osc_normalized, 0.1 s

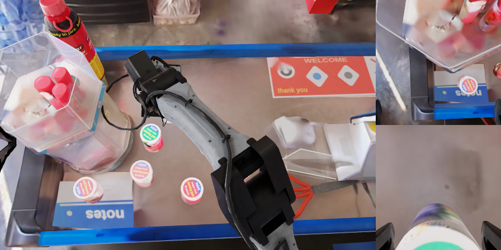R 473 19 43, 38 -4 -92, -8 -100 1, 75. L 272 291 316, 47 0 -88, -1 -100 -1, 98. Camera 118 -27 711, 41 -1 -91, -1 -100 0

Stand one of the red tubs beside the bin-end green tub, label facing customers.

[-0.036, 0.027, 0.051, 0.004, -0.002, 0.005, -0.54, 0.000, 0.000, 0.000, 0.000, 0.000, 0.000, -1.00]
